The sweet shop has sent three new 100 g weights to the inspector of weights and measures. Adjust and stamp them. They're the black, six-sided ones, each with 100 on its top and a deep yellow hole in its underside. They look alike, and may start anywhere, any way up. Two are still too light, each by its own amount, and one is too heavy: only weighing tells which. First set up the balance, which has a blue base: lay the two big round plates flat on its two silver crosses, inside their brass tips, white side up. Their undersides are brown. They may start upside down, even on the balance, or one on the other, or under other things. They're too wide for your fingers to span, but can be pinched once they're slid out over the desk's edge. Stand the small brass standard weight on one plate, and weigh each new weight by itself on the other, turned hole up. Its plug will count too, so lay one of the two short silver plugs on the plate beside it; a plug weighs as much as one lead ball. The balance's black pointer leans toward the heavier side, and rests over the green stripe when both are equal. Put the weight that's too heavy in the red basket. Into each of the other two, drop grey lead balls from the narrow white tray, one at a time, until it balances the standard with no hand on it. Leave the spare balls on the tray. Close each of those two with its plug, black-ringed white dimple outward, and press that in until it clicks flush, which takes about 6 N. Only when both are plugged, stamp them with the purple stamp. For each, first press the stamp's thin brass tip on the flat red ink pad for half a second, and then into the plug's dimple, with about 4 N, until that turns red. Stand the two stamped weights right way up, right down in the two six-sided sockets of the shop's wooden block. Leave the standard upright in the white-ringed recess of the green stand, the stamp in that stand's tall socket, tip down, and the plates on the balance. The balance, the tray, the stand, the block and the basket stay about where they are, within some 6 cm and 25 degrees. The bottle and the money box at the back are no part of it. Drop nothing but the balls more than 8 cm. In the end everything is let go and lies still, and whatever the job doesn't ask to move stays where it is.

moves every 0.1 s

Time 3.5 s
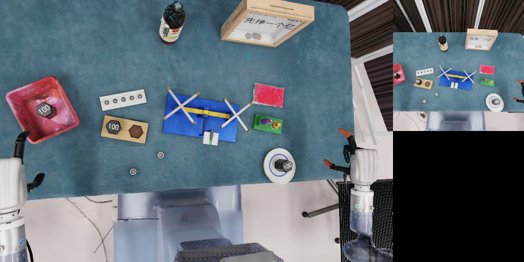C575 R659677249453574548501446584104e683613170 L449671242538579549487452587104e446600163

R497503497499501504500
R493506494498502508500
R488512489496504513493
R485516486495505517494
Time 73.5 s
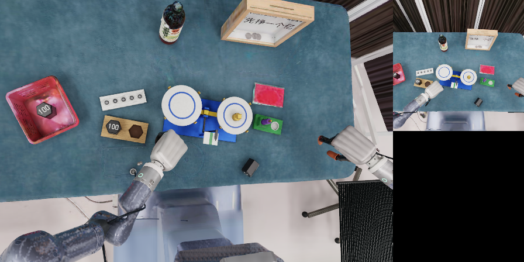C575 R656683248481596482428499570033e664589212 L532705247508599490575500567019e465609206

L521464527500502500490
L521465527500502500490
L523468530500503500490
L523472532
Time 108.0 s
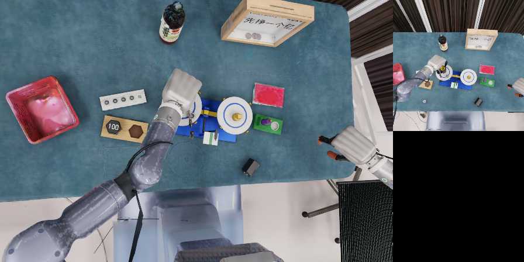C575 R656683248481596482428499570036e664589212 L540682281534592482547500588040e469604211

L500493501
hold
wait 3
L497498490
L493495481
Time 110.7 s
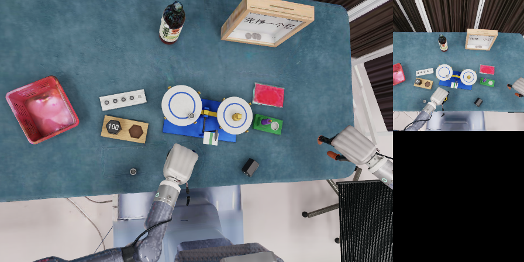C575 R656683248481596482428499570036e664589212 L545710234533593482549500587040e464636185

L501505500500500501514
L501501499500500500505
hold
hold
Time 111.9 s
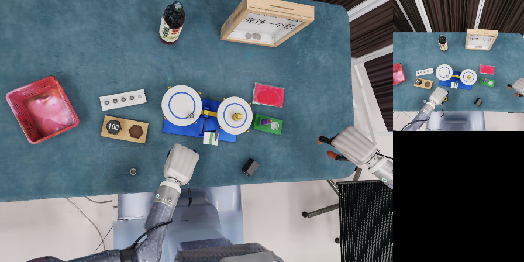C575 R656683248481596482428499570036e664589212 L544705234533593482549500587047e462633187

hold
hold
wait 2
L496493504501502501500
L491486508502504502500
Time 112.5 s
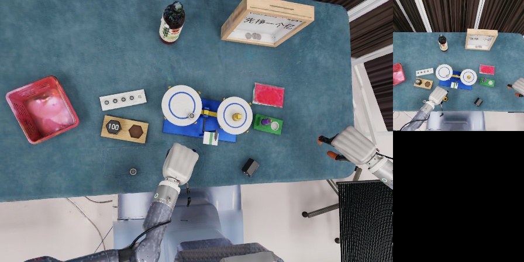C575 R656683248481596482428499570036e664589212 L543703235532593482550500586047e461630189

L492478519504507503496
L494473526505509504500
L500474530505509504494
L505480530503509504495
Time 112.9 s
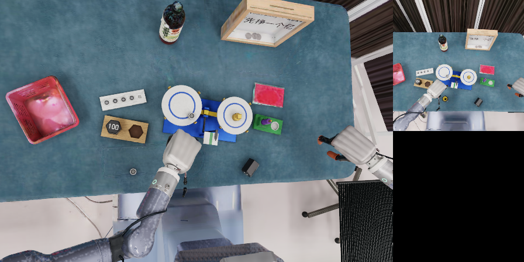C575 R656683248481596482428499570036e664589212 L541693245525596484560498580046e460616197

L506485527503507504500
L507487529504507504494
L509489530503508504494
L508489529503507504500
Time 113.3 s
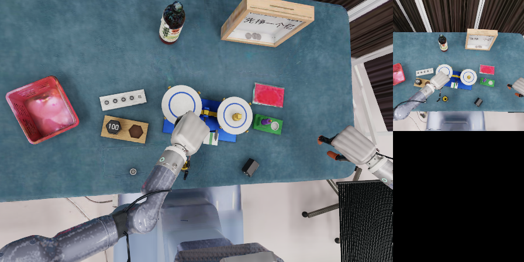C575 R656683248481596482428499570036e664589212 L544688257517597486569499573038e464607206

L508494525503506503500
L507498521503506503500
L506499518502505503500
L506499514501504502500
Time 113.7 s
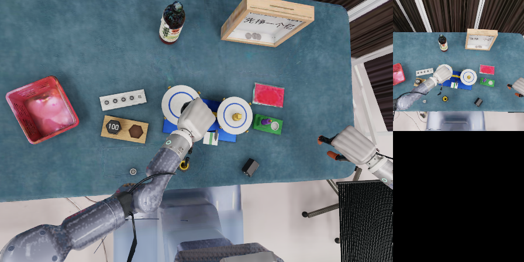C575 R656683248481596482428499570036e664589212 L546687266512599488574500567038e468603210

L504500512501503501500
L502502509501503501500
L502503507501503502500
L502503506
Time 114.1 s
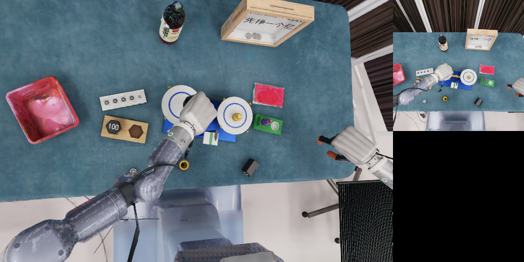C575 R656683248481596482428499570036e664589212 L547687269509599489576500565038e470604211

L501503506501502501500
L501504506501503501500
L501503506
L500502503
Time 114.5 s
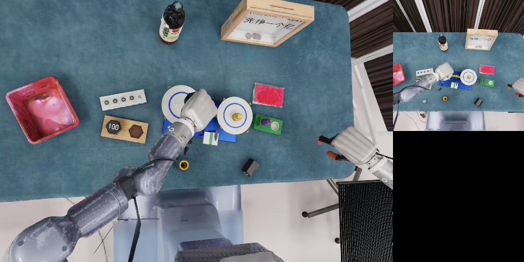C575 R656683248481596482428499570036e664589212 L547688272508599489578500562038e470605212

hold
hold
hold
L500504500
L500507500
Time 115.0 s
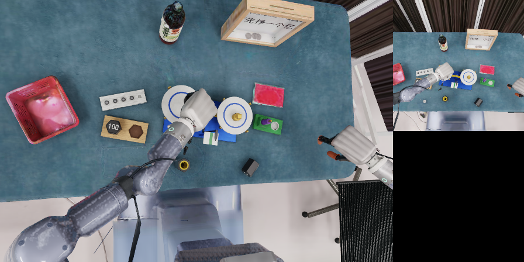C575 R656683248481596482428499570036e664589212 L547689272508599489578500562038e470606212

L500508499
L500507500
L500506500
L500504500500500500483
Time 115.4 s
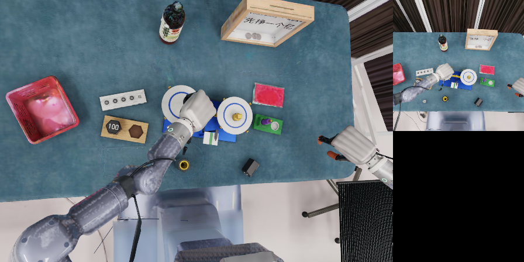C575 R656683248481596482428499570036e664589212 L547692272508599489578500562032e471609211

L500503500500500501483
L500501500501500501477
L499501500501500500483
L500501499500500500486
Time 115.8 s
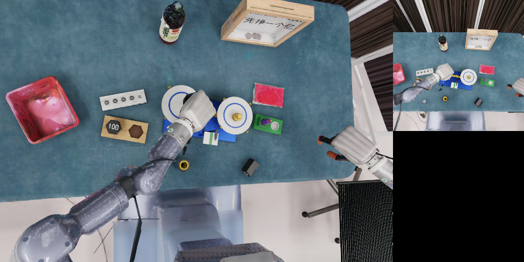C575 R656683248481596482428499570036e664589212 L547692272508599490578500563019e471609211

L500501499499500500486
L500500500500500500486
L499501500
hold
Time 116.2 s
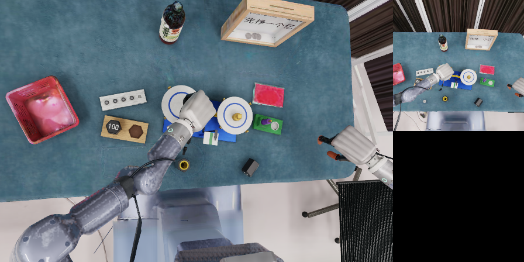C575 R656683248481596482428499570036e664589212 L547693272508599490578500563019e471609211

hold
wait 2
L500493500
L500486499
L497481492
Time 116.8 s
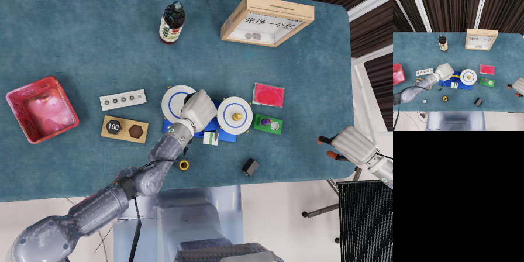C575 R656683248481596482428499570036e664589212 L547689271508599490578500562019e470606211

L495481485
L492490476
L490498469
L491503471
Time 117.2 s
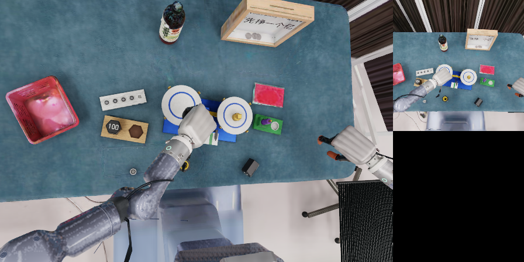C575 R656683248481596482428499570036e664589212 L545686260508599490578500562018e466601208

L491503473
L490504470
L491506469
L495511471
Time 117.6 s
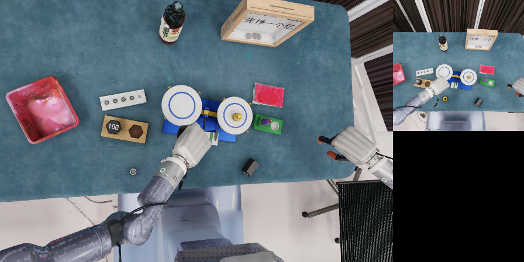C575 R656683248481596482428499570036e664589212 L542688248507599490578500562018e462604203

L499516471
L500515474
L502515481
L504515487
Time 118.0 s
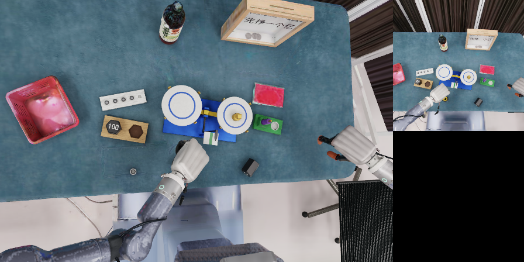C575 R656683248481596482428499570036e664589212 L543694238508599490578500562018e460612200

L504514490
L502511493
L502509494
L501507496
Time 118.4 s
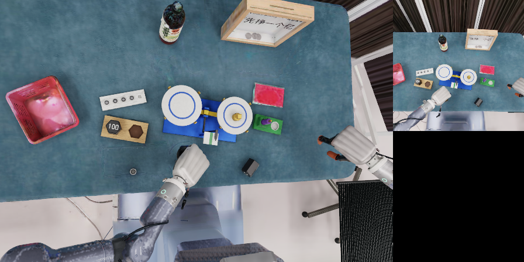C575 R656683248481596482428499570036e664589212 L544698235508599490578500562018e461617199

L500507497
L500507498
L500507498
L500507498
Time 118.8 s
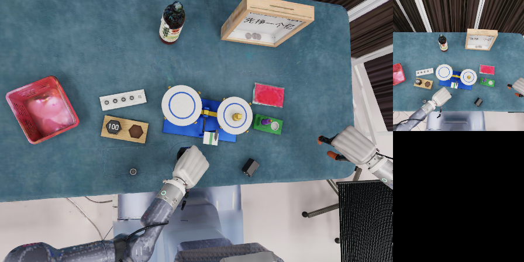C575 R656683248481596482428499570036e664589212 L545701234508599490578500562018e462620198

L500506498
L500503499
hold
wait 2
L499503500
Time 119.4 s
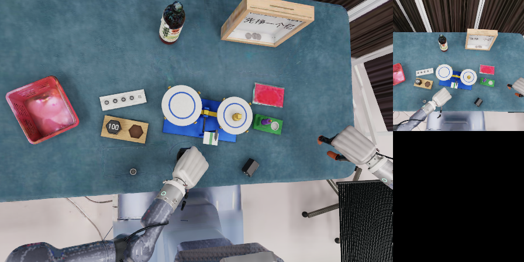C575 R656683248481596482428499570036e664589212 L545702234508599490578500563018e462621198

L499506499
L499505498
L500505498
L500505499
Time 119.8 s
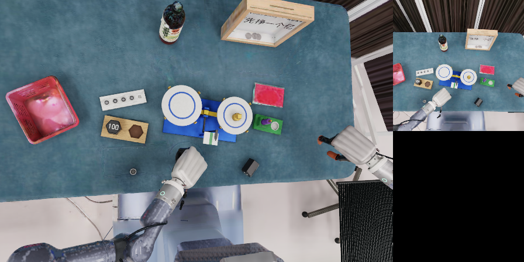C575 R656683248481596482428499570036e664589212 L544704234508599490578500563018e462622197

L500505499
L500506499
L500504499
hold
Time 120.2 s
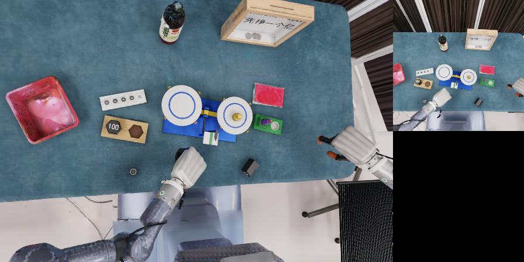C575 R656683248481596482428499570036e664589212 L544706234508599490578500563018e462624196

hold
hold
L500500500500501499514
L500500500500501499506
hold
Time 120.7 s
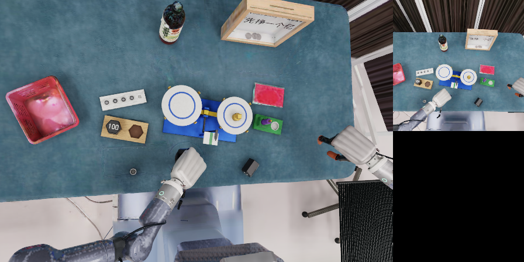C575 R656683248481596482428499570036e664589212 L545706233508599490579500562019e462624196

hold
hold
hold
L500500500500500500511
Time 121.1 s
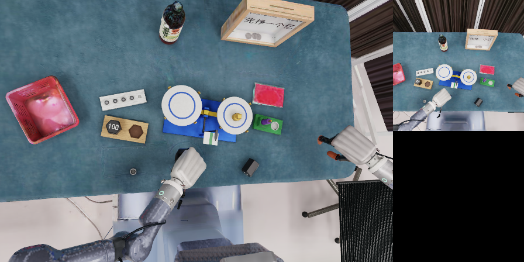C575 R656683248481596482428499570036e664589212 L545706233508599490578500562020e462623196

L500500500500500500511
L501500500500500500506
hold
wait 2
L500496500
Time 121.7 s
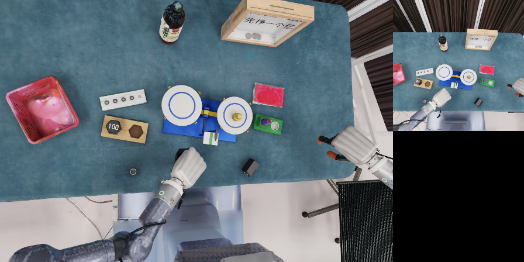C575 R656683248481596482428499570036e664589212 L545706233508599490578500562024e462623196

L500492500
L501494501500500500488
L501497501500499501488
L501500500500499501486
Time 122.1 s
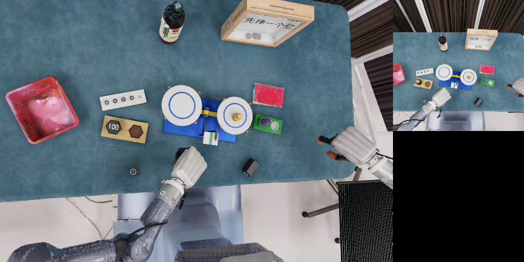C575 R656683248481596482428499570036e664589212 L544704234507599490578500563012e462622197

L502502499500500500491
L501504499500500500495
L500506499
L500504499
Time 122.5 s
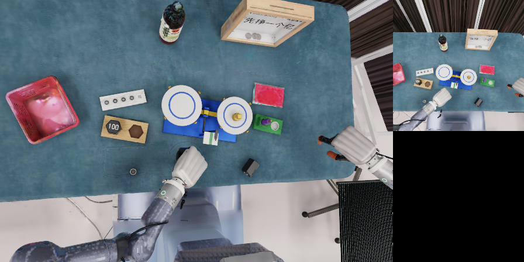C575 R656683248481596482428499570036e664589212 L545705234507599491578500563000e463623197

L500502499
hold
hold
L500503499
L500506499
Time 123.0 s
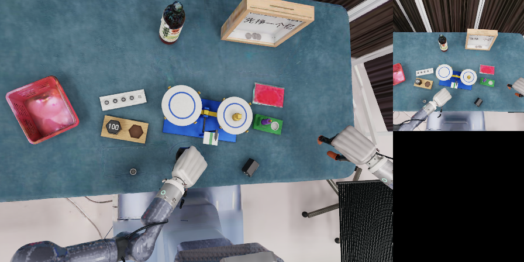C575 R656683248481596482428499570036e664589212 L545706234507599491578500563000e463624197

L500508498
L500508498
L500506498
L499503498
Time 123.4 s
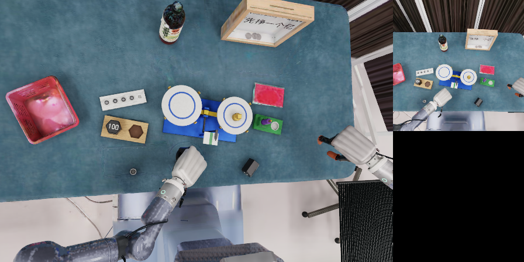C575 R656683248481596482428499570036e664589212 L545707234508599491578499563000e463625196

L498503498
L498503498
L498503498
L498503498
L499503498
L499503498
L496497497
L494491497
L483488497499500500514
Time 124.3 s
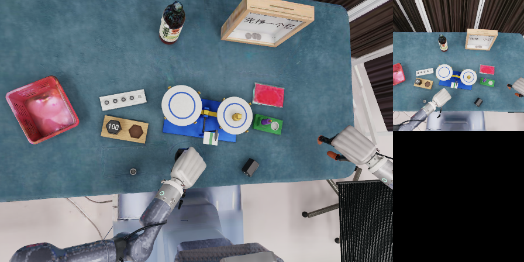C575 R656683248481596482428499570036e664589212 L543705233508599490578500563001e462623195

L473489497499500500507
L466497496500500501510
L465503494500501501511
L466506496500501501507
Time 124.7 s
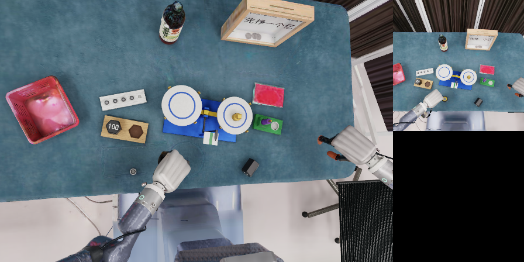C575 R656683248481596482428499570036e664589212 L531704231509599488578501563010e454615188

L466507497501501502515
L465508496501501502515
L467508496501501501508
L470510497501501502509
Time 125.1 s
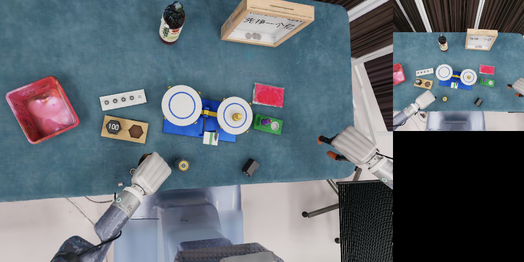C575 R656683248481596482428499570036e664589212 L518707229509599488578501563022e451611181

L475510498501501502509
L480508498501501501506
L484506498
L488505499
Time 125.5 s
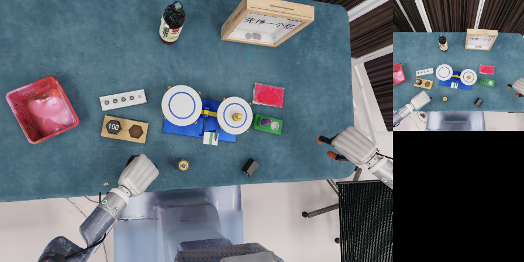C575 R656683248481596482428499570036e664589212 L510711228508599489578501563026e450610181

L491505500
L493505500
L494505500
L495505500
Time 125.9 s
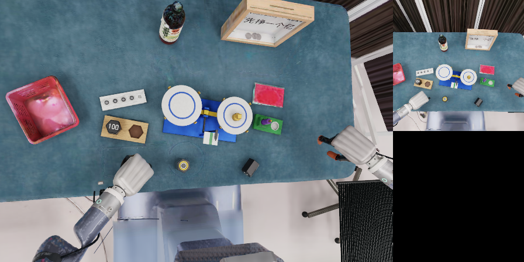C575 R656683248481596482428499570036e664589212 L507713228507599489578501562026e450611181

L495504500
L495504499
L497503500
hold
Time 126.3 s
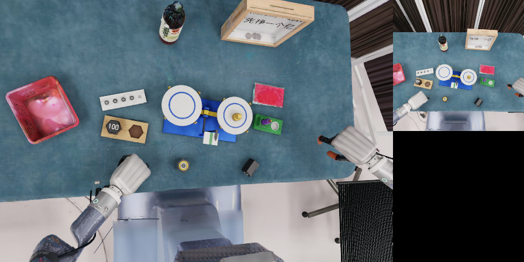C575 R656683248481596482428499570036e664589212 L505714228507599489578501562026e451612182

hold
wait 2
L502506500
L503512500500500499500
L503509499
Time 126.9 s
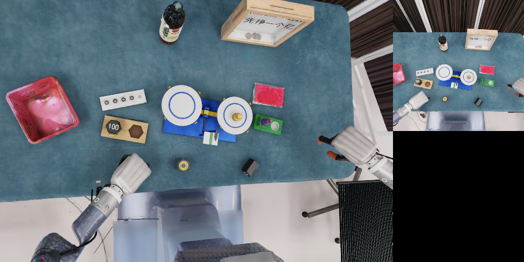C575 R656683248481596482428499570036e664589212 L506717228508599489578501562026e451614182

L501504500500500500489
L500502500500500500489
L500501500500500500478
L500500500500500500482
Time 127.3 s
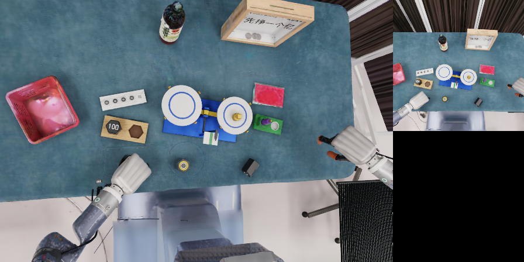C575 R656683248481596482428499570036e664589212 L506718228508599489578501562019e452615182

L500500500500500500486
L500500500500500500486
L500500500500500500486
L500490500
L500480500
L499486501
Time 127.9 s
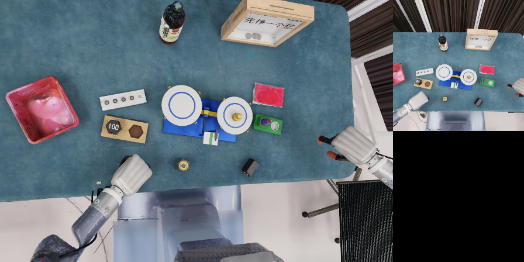C575 R656683248481596482428499570036e664589212 L506713228508599489578500562019e451611182

L499496502
hold
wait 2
L508493508
L515488514
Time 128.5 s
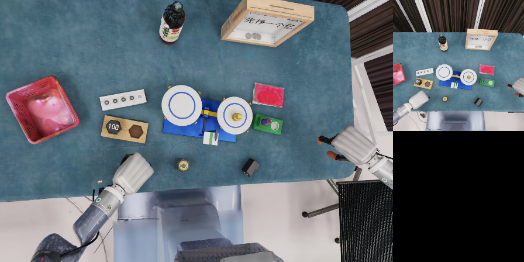C575 R656683248481596482428499570037e664589212 L508711230508599489578501562019e451610183

L521483520
L522483521
L523482522
L513490512
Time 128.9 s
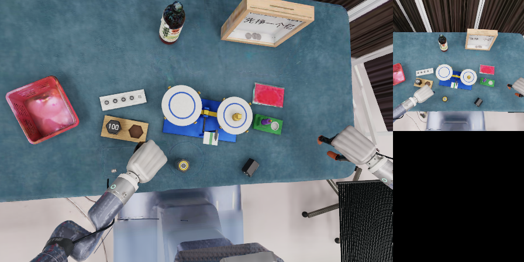C575 R656683248481596482428499570037e664589212 L516705239508599490578500562019e452607187

L514489512
L519486517
L525481523
L515489513
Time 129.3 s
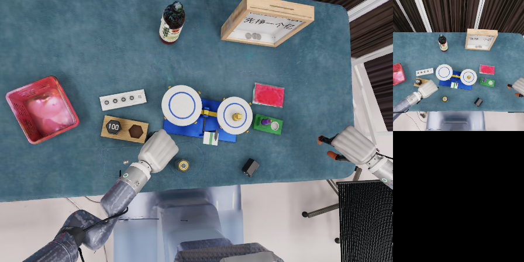C575 R656683248481596482428499570037e664589212 L523699246508599490578500562019e454605193

L515489513
L519486517
L525481522
L515489513
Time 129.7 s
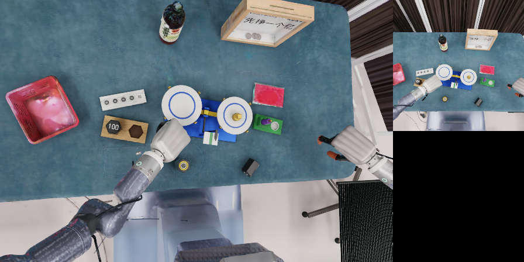C575 R656683248481596482428499570037e664589212 L530694253508599489578501562019e459602200

L515490514
L520489520
L524486525
L514491515
